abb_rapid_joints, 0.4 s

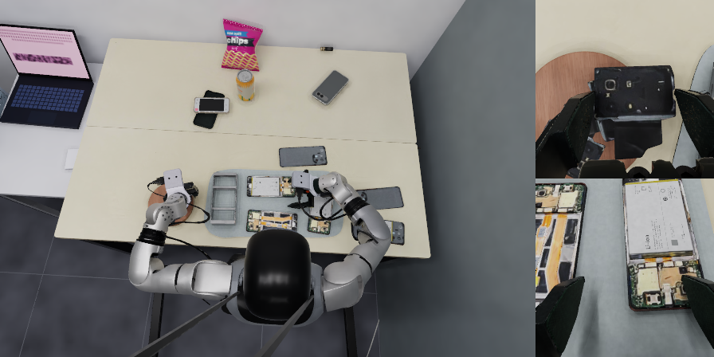R joints -55 -47 57 17 32 12 57, 291 -38 32, -6 73 -68, 100 3 -5, 80. L joints -5 68 8 -13 -106 54 47, 263 302 59, 53 16 -83, 29 -96 0, 66. Camera -22 26 1009, 34 1 -94, 7 -100 1
T_ROB_R: MoveAbsJ [-54.9,-47.3,56.8,17.5,32.3,11.6,56.9], vmax, fine, tool0;
T_ROB_R: g_MoveTo 80.4;
T_ROB_L: MoveAbsJ [-4.6,68.3,8.5,-13.0,-105.7,54.3,47.4], vmax, fine, tool0;
T_ROB_L: g_MoveTo 65.9;

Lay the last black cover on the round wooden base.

T_ROB_R: MoveAbsJ [-59.4,-37.7,56.5,26.7,30.2,11.0,57.5], vmax, fine, tool0;
T_ROB_R: g_MoveTo 81.7;
T_ROB_L: MoveAbsJ [-5.0,61.9,15.3,-4.7,-102.3,54.0,53.7], vmax, fine, tool0;
T_ROB_L: g_MoveTo 52.8;
